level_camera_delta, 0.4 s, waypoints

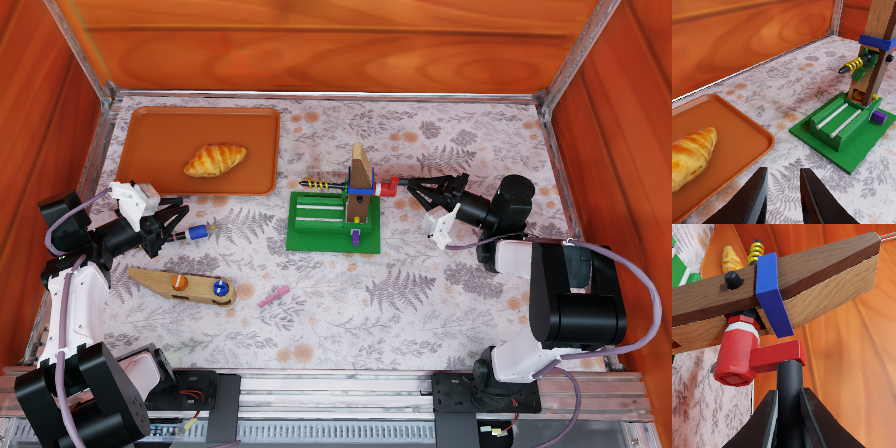R 173 766 501, -88 5 47, 7 -97 24, 14. L -263 746 434, 72 25 65, 67 0 -74, 16. Camera 957, 2 88 48, 100 -3 0

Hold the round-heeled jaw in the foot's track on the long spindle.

R496510502493500494486 L500500500500500500499
